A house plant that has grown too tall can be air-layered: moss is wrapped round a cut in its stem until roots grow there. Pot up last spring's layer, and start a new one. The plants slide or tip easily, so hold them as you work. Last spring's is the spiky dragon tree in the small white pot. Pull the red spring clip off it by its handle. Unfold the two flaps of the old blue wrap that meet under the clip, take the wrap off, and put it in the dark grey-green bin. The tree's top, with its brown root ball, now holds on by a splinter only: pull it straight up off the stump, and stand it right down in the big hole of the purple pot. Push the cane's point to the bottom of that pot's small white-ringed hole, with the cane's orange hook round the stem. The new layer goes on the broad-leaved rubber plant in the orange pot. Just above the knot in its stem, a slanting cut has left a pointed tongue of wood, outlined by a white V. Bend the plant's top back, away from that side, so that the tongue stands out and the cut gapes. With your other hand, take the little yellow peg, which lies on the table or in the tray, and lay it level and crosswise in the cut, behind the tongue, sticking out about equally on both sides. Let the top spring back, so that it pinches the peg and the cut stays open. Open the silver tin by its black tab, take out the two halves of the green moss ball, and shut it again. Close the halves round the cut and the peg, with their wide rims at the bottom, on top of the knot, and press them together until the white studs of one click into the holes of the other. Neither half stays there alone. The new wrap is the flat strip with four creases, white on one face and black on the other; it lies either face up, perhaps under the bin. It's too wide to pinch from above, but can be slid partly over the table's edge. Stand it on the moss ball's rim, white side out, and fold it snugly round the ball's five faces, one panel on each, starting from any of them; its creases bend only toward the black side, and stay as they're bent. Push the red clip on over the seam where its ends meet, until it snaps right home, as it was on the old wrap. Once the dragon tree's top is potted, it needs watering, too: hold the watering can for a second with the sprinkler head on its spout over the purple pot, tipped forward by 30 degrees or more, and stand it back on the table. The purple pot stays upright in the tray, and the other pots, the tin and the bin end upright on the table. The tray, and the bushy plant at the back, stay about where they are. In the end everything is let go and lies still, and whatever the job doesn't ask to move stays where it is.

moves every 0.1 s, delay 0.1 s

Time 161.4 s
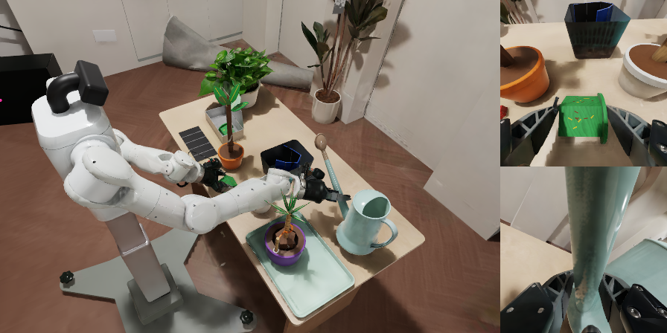C548 R584739426597523494511432428028e458705389 L477765467566569530542500409070e365728481

R504472504501504500490 L498497500500500500509
R505463506501505499490 L497493498
R506462508501504499490 L496492498
R508463506501502501490 L493489498
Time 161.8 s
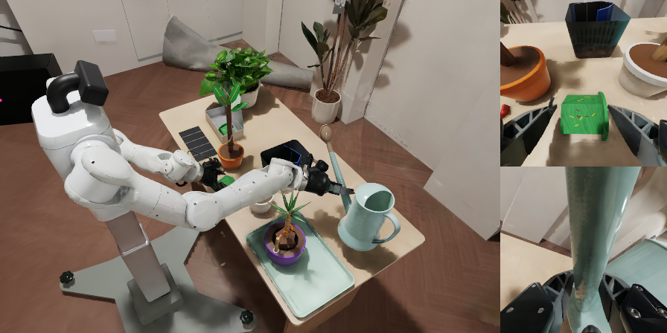C548 R585727426596523487507431428028e460702390 L476764467565569530542500409080e364728481

R511463504 L491486498
R513460503501500501490 L490484498500500501500
R508475502 L494490499e494501491
R510475501500496501490 L495493507498501502500e493501494
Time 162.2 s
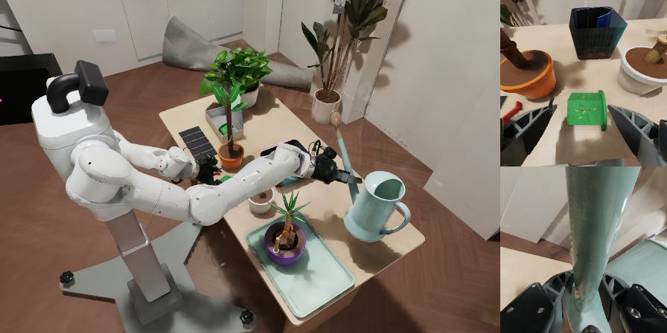C548 R589714427596525486507432427028e464697390 L472759467564570531542501409080e361728480

R514474499499493504490 L491495514498501505500
R518462494499494503490 L490492520499500505500
R512471496500497501490 L494495512
R510475492498495501490 L492498519498499502491
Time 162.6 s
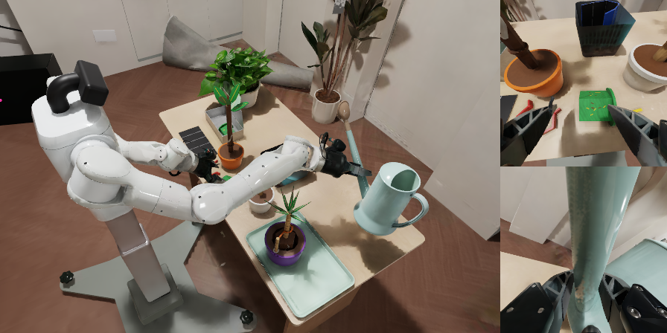C548 R594705425595530493516431429028e469691386 L469758472560574529542502409080e359728480

R511476488497491503490 L486502527496500505491
R515466480496492501490 L484501534497499505495
R514470473496492499490 L485500533497499505493
R511478470497491498490 L484501532496500505494e490493527
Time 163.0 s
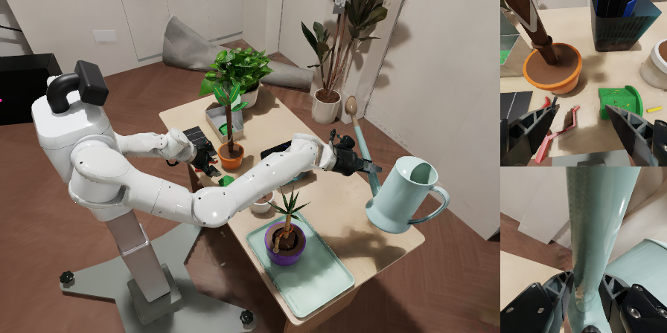C548 R598696420594534505528429436028e471685377 L463760483554581524541500409069e355727485

R509484464497492499490 L484500534496499504500e490490534
R507489462497494498490 L486499537498499504494
R505493463497495497490 L488500534497500505494
R504500462497494498490 L488500535497500505500e495488529
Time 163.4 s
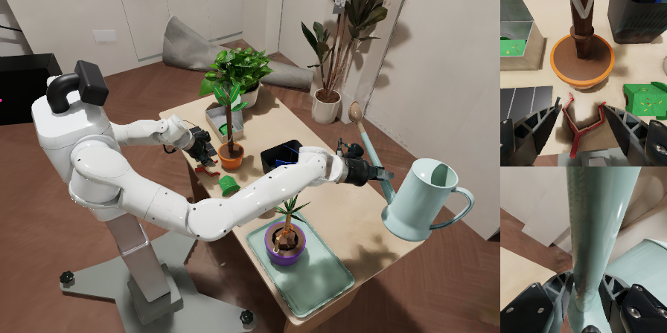C548 R601691406594531513533425442028e470681365 L456761496547586519542497409061e351724495

R502502475498496499490 L493499523e497487530
R502505474499498498490 L495499526500499503500
R501508473499495496490 L495503527497500505500
R501511462498495496490 L494503538498499505500e501482531
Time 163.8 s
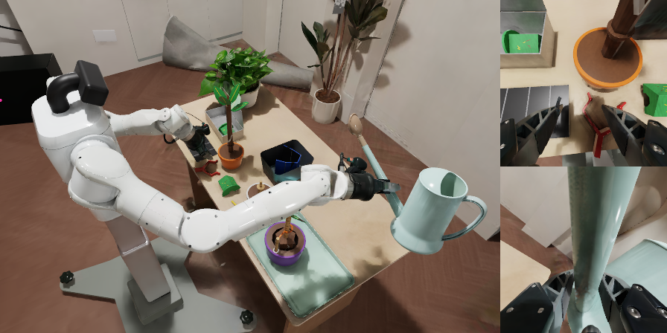C548 R602692396594527519533422447028e468681357 L453763506541590515543496410061e351719504

R501508473 L497500523e500481530
R500514477499498497490 L501501523501498503500
R498519479498496493490 L505505522499498505500
R498527468497497493490 L506505530500497506500e517486521
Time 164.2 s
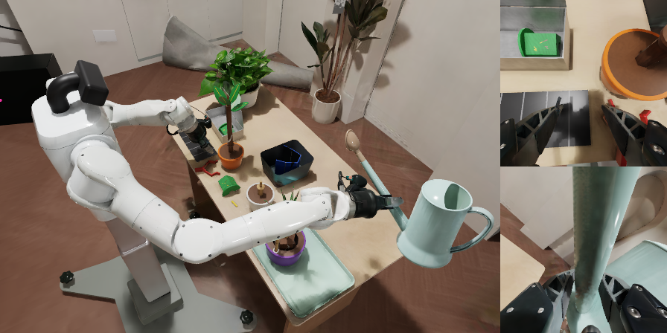C548 R602697386595520524530418451028e465683351 L453764517536592515546497411061e353714513

R497531471498498493490 L507502522500497504500e514483522
R496534477498499493490 L505501517501498503500
R494538481498499493490 L505502510501499503500
R496525490499500497490e496514506 L503501505e507489512
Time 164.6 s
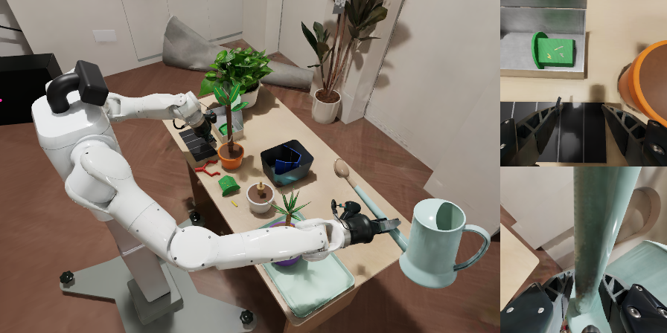C548 R600708377596509527520413455028e462687350 L456766525530594517550500413061e358710518

R496526493499502498490e497515508 L502499499e502485516
R495528493501502494490
R492541492500502495490
R495529495 Le500488511
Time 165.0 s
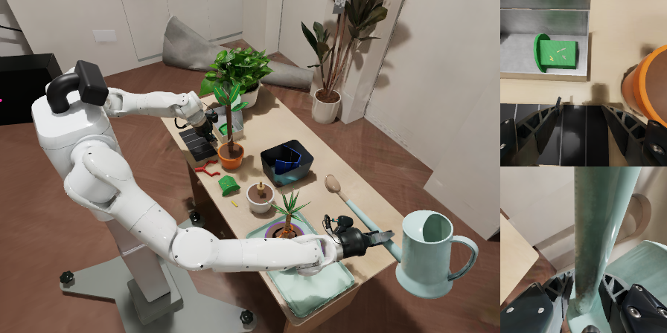C548 R599717375597503525514411456028e461692353 L456766525529594517550500413061e360707522

R495526498500503499490 Le501484514
R493528498499505496490
R492536499499506497490
R488532497498505497490
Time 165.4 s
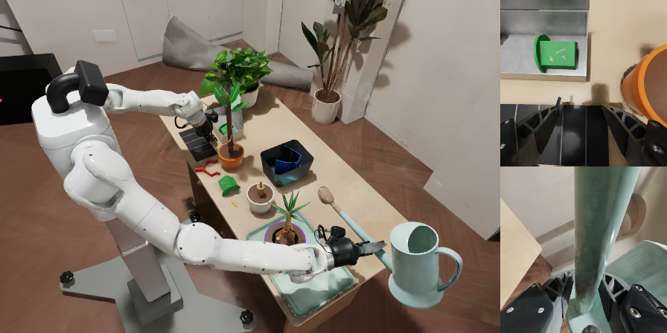C548 R595731373598498519507409458028e461697360 L456766525530594517549500413061e360703525

R485523494497505495490 Le501484513
R481512487495503494490 Le501482514
R480506485494501496490 L499500503
R485500485495501496490
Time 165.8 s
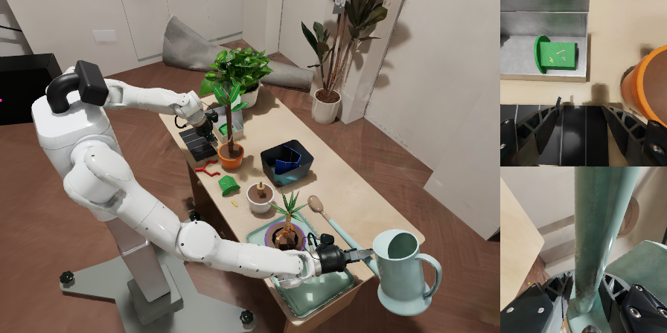C548 R589735370598491516497407464028e458701361 L456765525530594517549501413061e361701527

R488500486496501497490
R489500489497500497490
R490499489497500497490 Le501488509
R493500490 Le501488509
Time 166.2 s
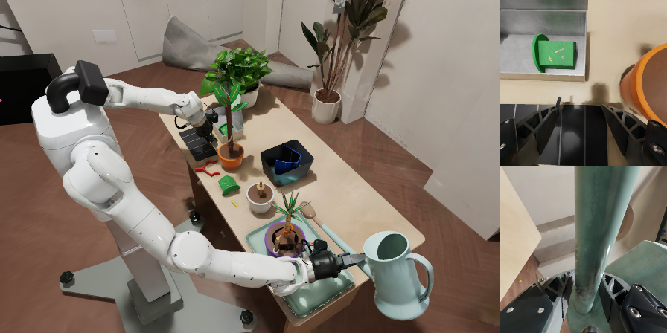C548 R584734366598487516492405469028e455702355 L456765524530594517549500413061e361700528

R494500492498501499490 L499500502
R496499493
R496500493499501499490
R495499493499501498490
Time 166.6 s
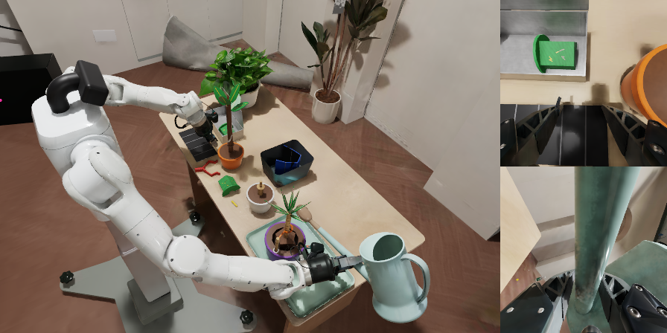C548 R583734365598486516491405471028e453702352 L456765525530594517549500413061e361698529

R494499491498501498490
R497500493 Le500493504
R499501495 Le500494504
R500501496
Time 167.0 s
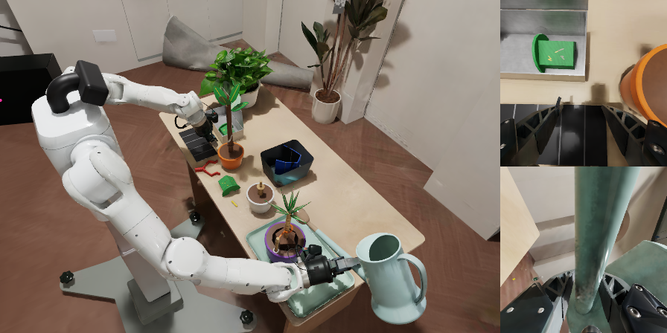C548 R581734364597484517489404473028e452702351 L456765525530594517549500413061e361697530

R500500496
R500500496
R500500497
R500500497
R500500498
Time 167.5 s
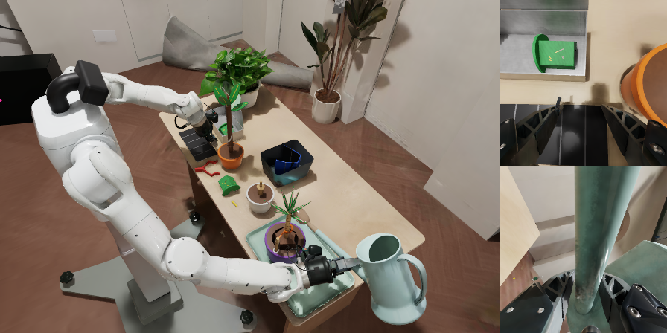C548 R581734363597484516489404473028e452702351 L456765525530594517549500413061e361696530

hold
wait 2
L501503501
L503506502
L505512503
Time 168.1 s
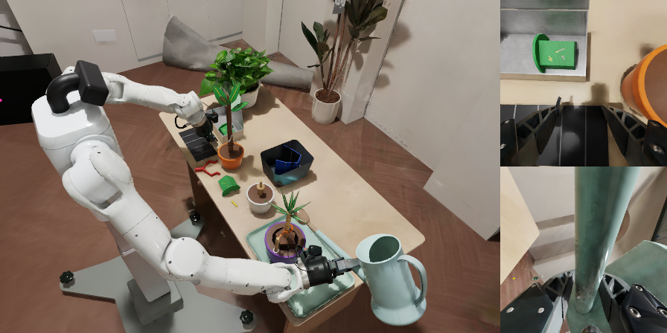C548 R581734363597484516489404473028e452702351 L456767526530594517549500413061e362697530

L507515503
R506501504502500502490 L504515503500501500500
R512503509504500504490 L502513502
R521502519508499506490 L498510499
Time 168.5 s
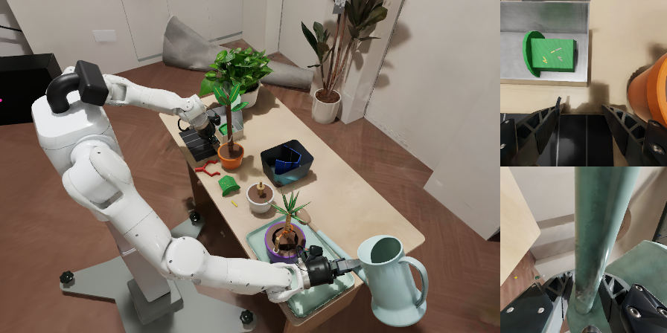C548 R583735364598487515492405471028e454701354 L459772527531594517549500413061e363698529

R527501525510499508490 L496507496499501501500
R524498522508500506490 L496504496e499495504
R522485518507497505490 L492502493500505500500e494491506
R523476515507495507490 L487502490501509500500
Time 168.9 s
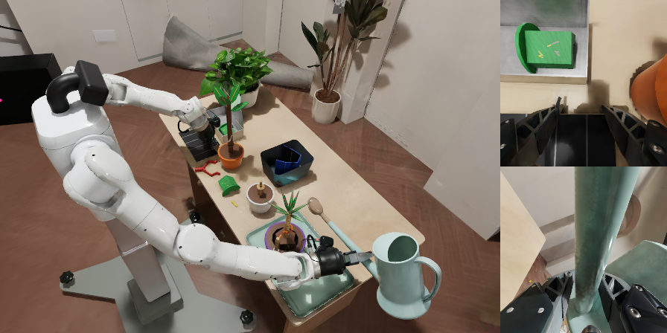C548 R592736371599497516504408460028e459700361 L457773526531594516546499411061e362697530

R516478508504497503490 L490502492500507501500
R510472504502497501490 L491502493500507501500
R507469505501495504490 L489502491500509501500
R508460503502494503490 L487502490500510501500
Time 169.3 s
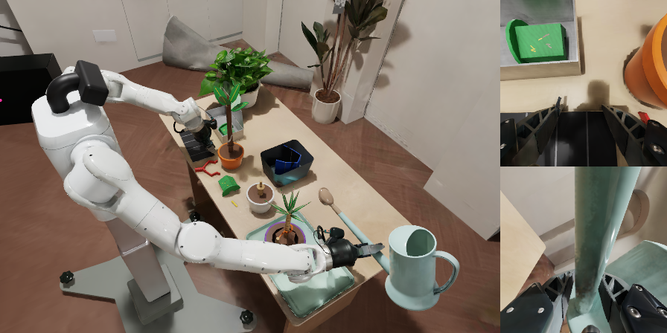C548 R597726374598503521512411456028e461695358 L454773523533594512536500407061e359694531

R507461504502496504490 L487502491500511501500
R507462508502498506490 L487502492500511501500
R507458513502497505490 L487502492500511501500e492486507
R505471509501498502490 L491502494500506501500e496488506
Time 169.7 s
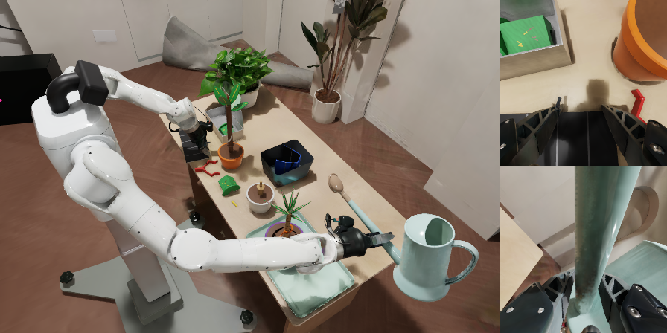C548 R600713376596511525522413455028e461690351 L449773520534594507521500402061e355690533

R505473511502500503490 L490502496500506501500
R504472517502501508490 L488502494500510500500
R505460523503500507490 L485502494500511501500
R504461528504502506490 L484502494500510501500
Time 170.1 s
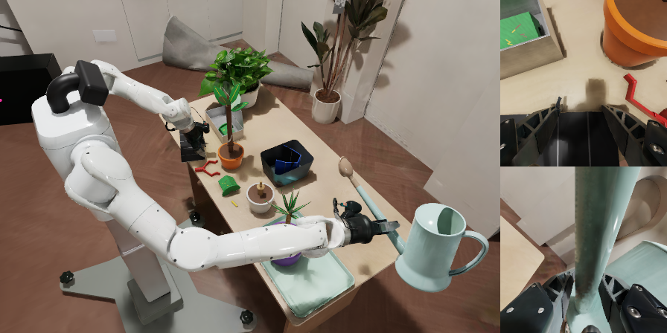C548 R601704380595521523530417453028e463686351 L446773518535594503509500400061e352686535

R503468532504503506490 L485502495500510501500
R501473538504502506490 L485502495500510501500
R500479540503503504490e511500524 L485502495500511501500
R499483542503503503490e510502527 L484502496500511501500e494485504
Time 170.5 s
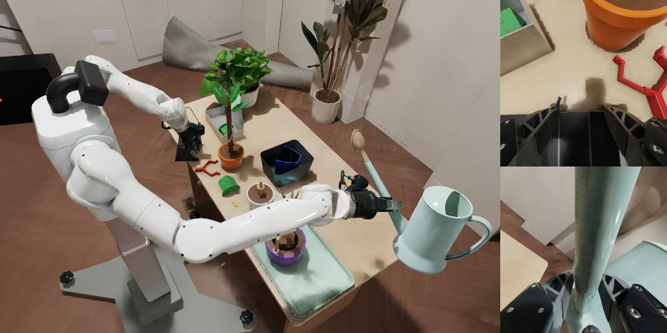C548 R602696389594528517533422447028e466683355 L441773516535593498496500400061e349682536

R498488546504503503490 L484502497500510501500e494485504
R497491546503504502490 L485502498501510501500
R496493545502504501490 L486502498500509501500
R496497544502504501490 L485502498500509501500
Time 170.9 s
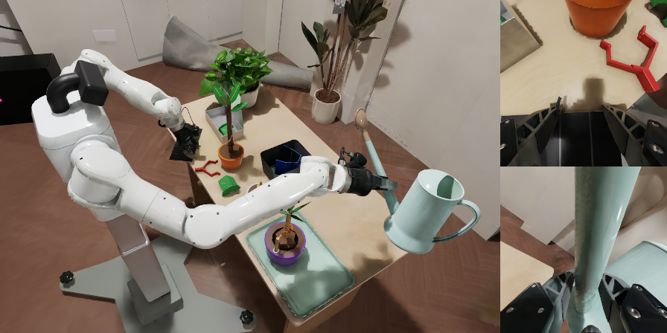C548 R601693405594533510532426441028e470684367 L436773515535594492479500402061e346677537

R498497529 L490502499500505501500
R495502528502503500490 L493502499500503501500
R493508529503507499490 L494502499500504501500
R491511539504506499490 L493502499500504501500
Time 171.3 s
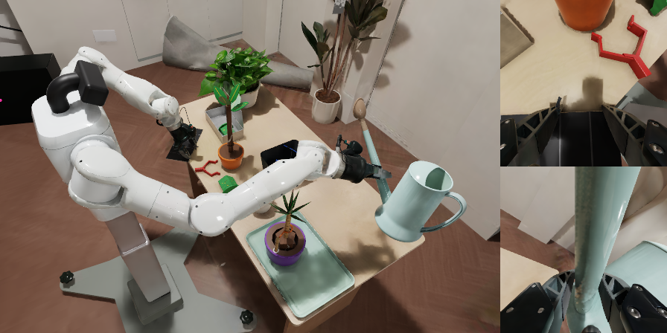C548 R600694415595533502526428436028e470686377 L433773515534594490472500404061e344675537

R488521534504506499490 L495499499
R486527525504507498490 L497496500
R484532521504507498490 L499494499
R483534517503506497490 L503489499
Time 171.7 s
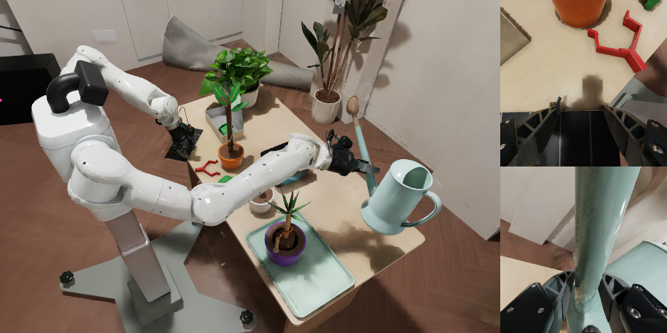C548 R595704424595530492516431429028e467692388 L432772515533594489470499404061e343674537

R482534514502505496490 L505485498500500498500
R482535511501505496490 L507482498
R485536509501501497490 L510483497499500495500
R487537507500497498490 L517482496498499492500
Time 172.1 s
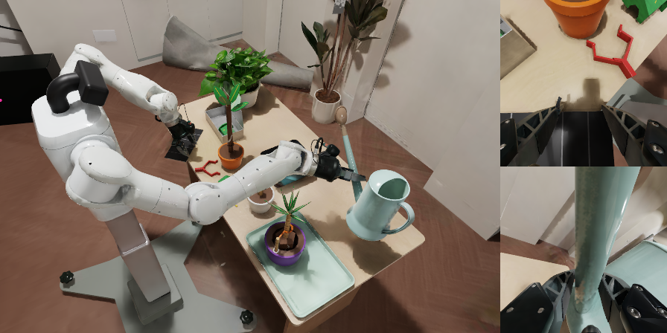C548 R588717427596524486507432427028e462700393 L435766514536592488470500404061e342672538

R489536502499497498490 L516484495498499492500
R492536501499496498490 L519484494498499489494
R494536501499494498490 L521484494497499488494
R494535500498493499490 L519486494497499489500
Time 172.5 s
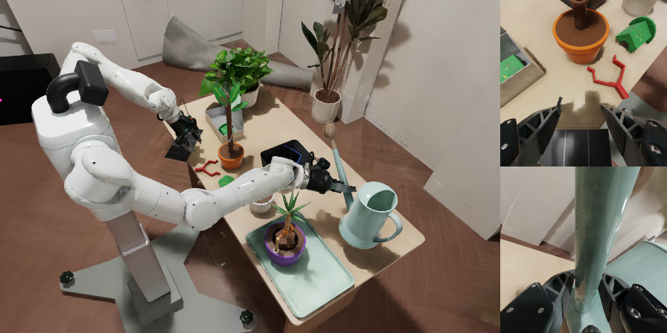C548 R585732426597521491508432427028e458705391 L443759512550585485472500404056e341671537

R496534499498494499490 L523482493496499486494
R497533501499495499490 L526479492496500484494
R497521503 L515487496498500490500
R498514505 L514486496497499489495
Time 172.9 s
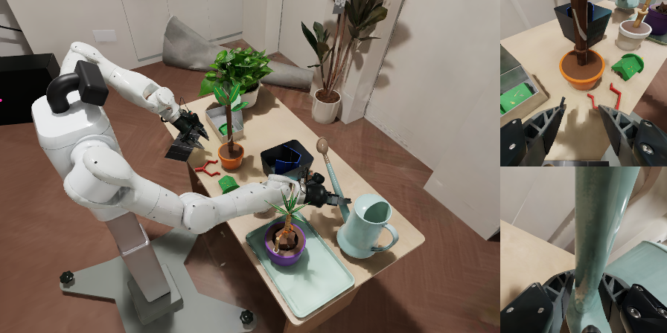C548 R584745424598521496512431428028e456707391 L452752509565573482473500404050e340670537

R500511506 L521478494496499484495
R500511506 L521474494496500483493
R500506507 L519473494495500483495
R500504507 L516472496495499483500
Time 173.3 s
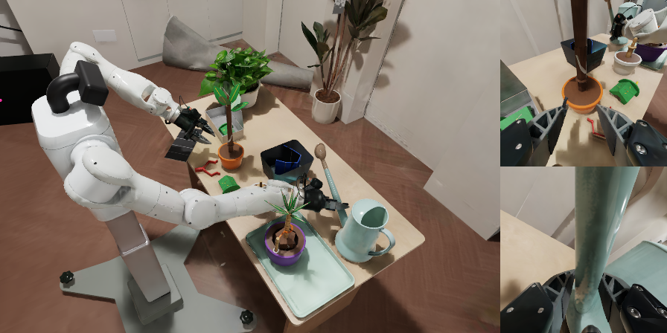C548 R584749424598520496511431428028e457706394 L461741506582553478474500403042e339670537

R499504507 L514472497496499483500
R499503506 L511471497496499483500
R499503506 L508474498496499485500
R499503506 L504482499498500490500
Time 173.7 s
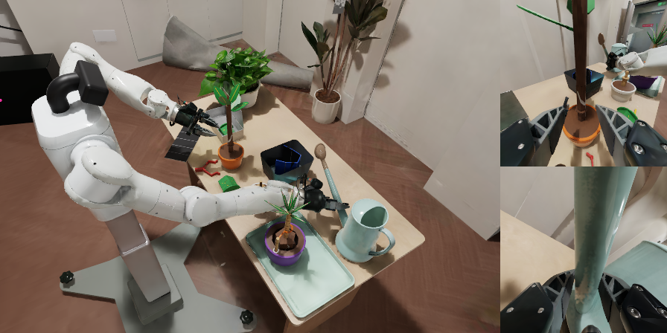C548 R584749424598519496511431429028e457705395 L466728505593529476475499403041e338671537

R498502506 L502485500499500492500
R498502506 L502485500498499492500
R499502505 L502488500498499494500
R499502504 L501490500499500495500
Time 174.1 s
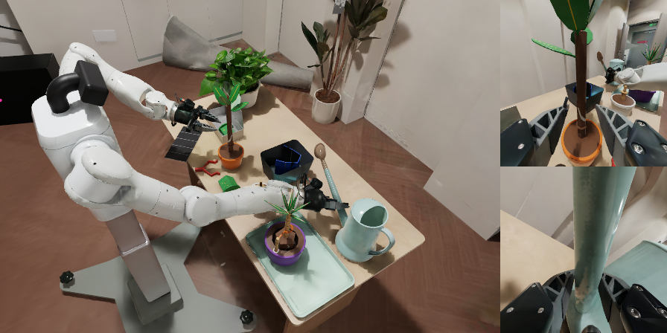C548 R584749425598519497511431429028e457705395 L467722504595518476475499403041e338671537

R499501503 L501491500499500495500
R499501502 L501495500
R499501502 L501495499500500498500
L501493499499500496500
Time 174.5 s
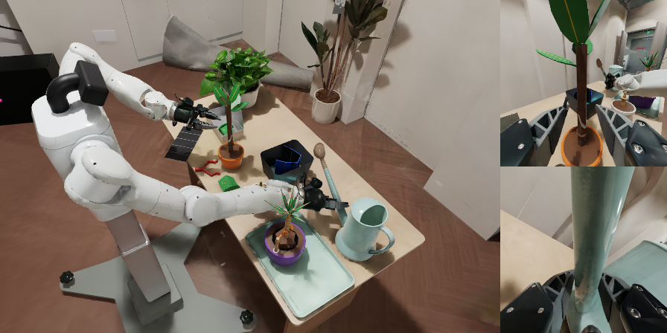C548 R584749426598520497512431429028e457705395 L467719505596513475475500403041e338671537

L500492499499500496500
L500494500500500497500
L500497500
hold
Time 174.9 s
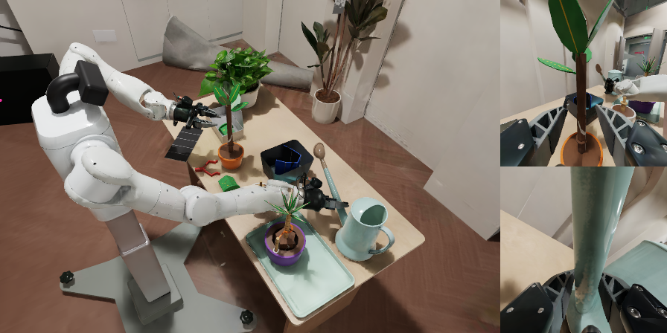C548 R584749426598520497512431429028e457705395 L467717504596508475475500403041e338671537

hold
hold
R500501500500500500519 L503500500500501500493
R500501500500500500520 L506500501500502500493
R496499499500500500516 L511500499
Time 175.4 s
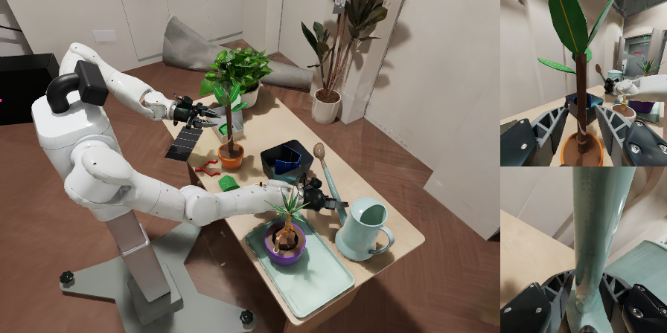C548 R584750426598520498512431429037e457706395 L467717505596508474474500403037e338672537

R493496497 L515500498500502500500
R485497497 L517500496
R478497497 L518500497
R473493501502500502500 L517501495
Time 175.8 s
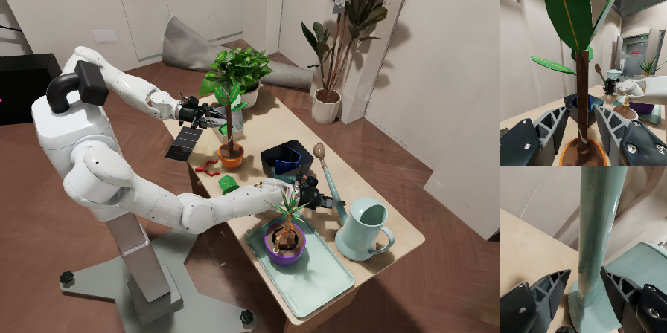C548 R578748427598520498513431429046e452711389 L474718503596509472472500404035e343676537

R470490503504499504500 L516500495
R470485508507497506500 L511500497
R471485509508496508500 L507499498
R476484508507496506500 L505500499
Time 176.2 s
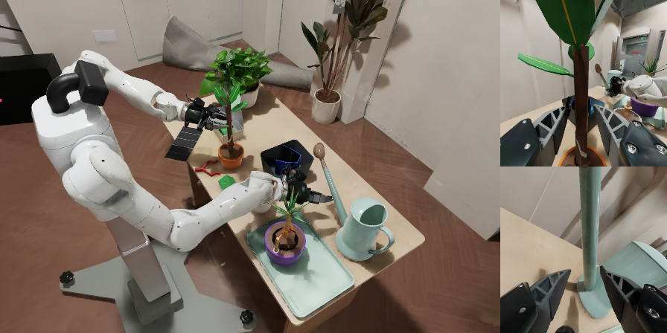C548 R565743431595530504522439424046e445717380 L479718502596509472472500404035e346679537

R475484505508496505500 L503499499500500500473
R472484504509496506500 L501500500500500500473
R472484504509496506500 L501499500500500500486
R471485502509496506500 L501500499500500500489
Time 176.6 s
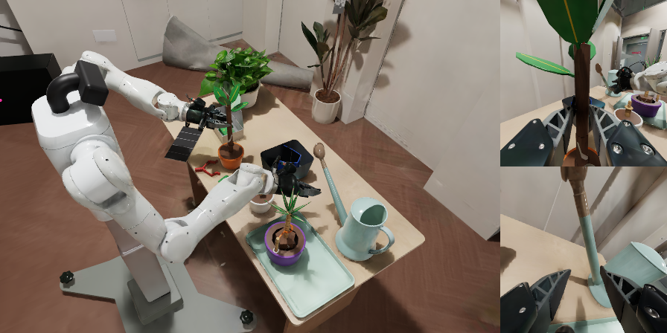C548 R556738434592536513531450419046e440720374 L479718502596509472472500404020e347679537

R469486499510496506500 L501499499500500500489
R468486498510496505500 L500499499500500500489
R467489497509496506500 L500500500
R466492497509496506500 L501500500499500501490
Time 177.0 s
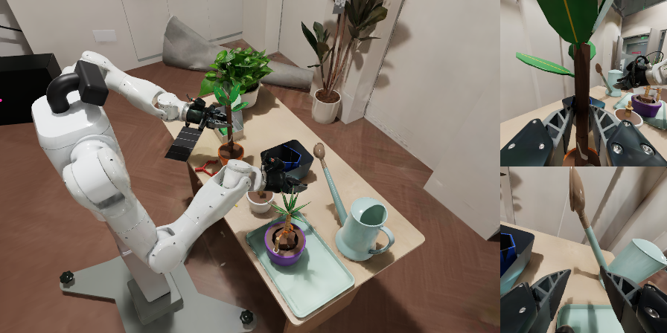C548 R540732436587543526541467415046e431722367 L479718502596509472472500404020e347679537

R467492496509496506500
R466498497507495508500 L501500500498500503490
R465500497507495508500 L501500501496500504490
R467502497506495508500 L501500501496500504490
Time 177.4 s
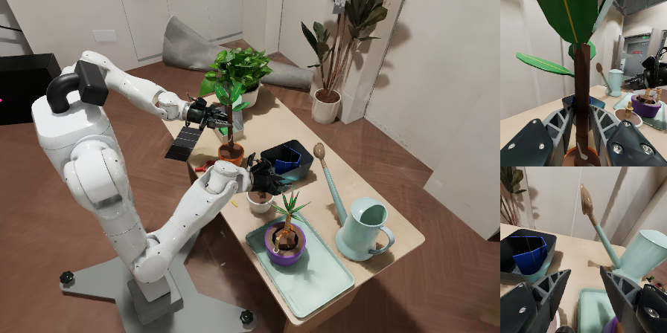C548 R526730436579548538551483416046e422724362 L480718502595511472473496404020e347679537

R467507499504495509500 L502500501497500504490
R467511501503495510500 L502500501497500504490
R469512501503495510500e491496484 L501500501497500504490
R471515501502496510500e495494483 L501500501497501504490
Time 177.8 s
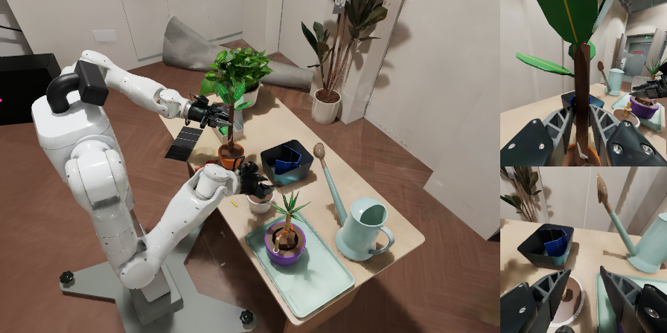C548 R512733438568556548559497419046e416724357 L481718503595515472473490404020e347678537

R472519500499495510500 L501500502496501504490
R471520503498494511500 L501501502496500504490
R473521503497495510500 L501501501497500504490
R475522502495496508500 L502501501497500504490
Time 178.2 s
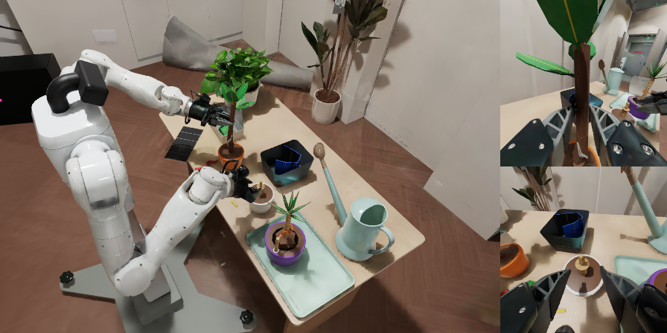C548 R500741439555566552565506424046e416721351 L481718503594519471474484405020e348678537

R473524503495496509500 L502501501497500504490
R484514501497497505500e512490486 L501500500498500503490
R487515500495499504500 L501500501497500503490
R483521501493499506500 L501501501497500503490
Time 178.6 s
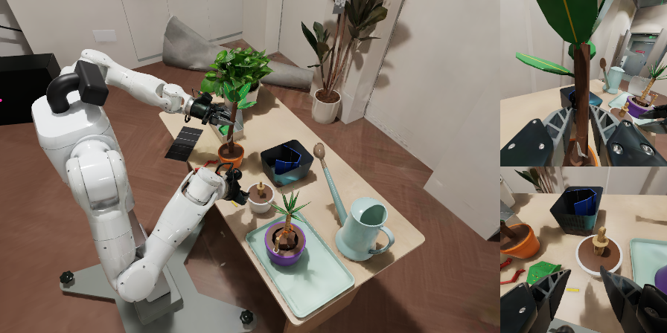C548 R491749440546574549567508426046e419718347 L482718504593523470475480405020e348677538

R480522505494499507500e513497501 L501501501497500503490
R490514502495500503500 L501500500498500502490
R494511501494501501500 L501500500499501502490
R493513502493502502500e509502508
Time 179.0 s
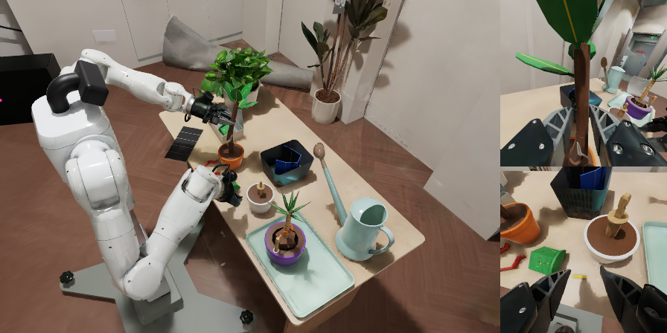C548 R484757442540581543566507425046e422718348 L482719504592525470475477406020e349677538

R493512504495502502500e510502508 L500500500499500501490
R497508502496502501500
R497507501496502501500
R497506502497501501500e511497502 L500500500498500501490
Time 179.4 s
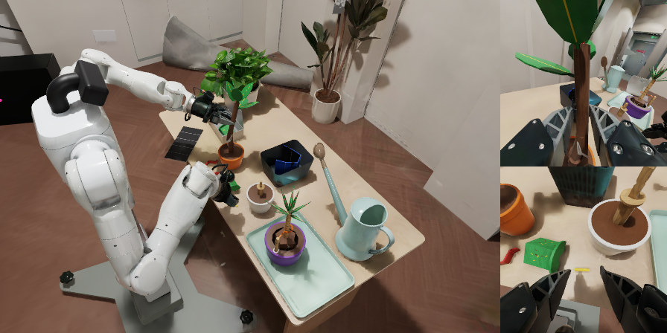C548 R481761443538585536564503423046e424719350 L482719504592525469475476406020e349677538

R499503502e518492495
R504502498497501499500
R502504499496502499500
R498506501496502500500e512497504
